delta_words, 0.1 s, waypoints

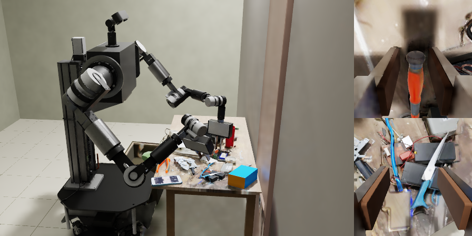R 137 786 1581, 32 84 43, 81 0 -59, 39. L 249 892 1923, -5 100 -7, 86 0 -51, 22. Camera 913, 0 34 94, 100 0 0

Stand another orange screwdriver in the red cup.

R right 0 tipaway 0 open 1 L left 1 up 1 ccw 1 open 1
